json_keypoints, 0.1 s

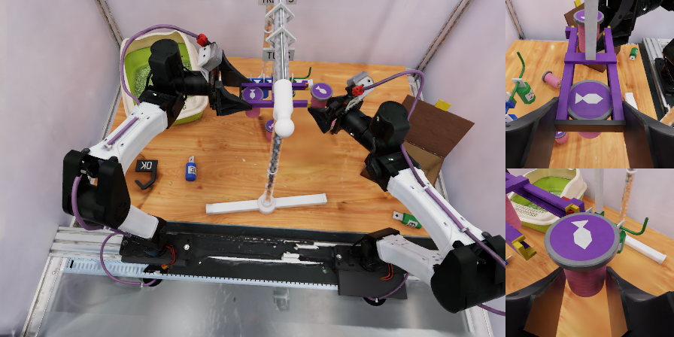R 323 -120 293, 73 68 -3, 68 -73 1, 39. L 311 63 332, 6 -100 0, -100 -6 0, 64. Camera -193 27 921, 46 2 -89, 6 -100 1
{"right": {"points": [234.8, -201.1, 295.8, 302.7, -97.9, 292.5, 343.1, -141.5, 292.9]}, "left": {"points": [304.5, 182.7, 332.8, 269.5, 60.4, 332.6, 353.4, 65.3, 332.4]}}

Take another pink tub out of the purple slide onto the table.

{"right": {"points": [229.9, -214.8, 287.3, 301.8, -116.2, 283.5, 332.4, -148.5, 284.1]}, "left": {"points": [304.7, 182.8, 332.7, 277.6, 61.1, 332.5, 345.1, 64.8, 332.3]}}
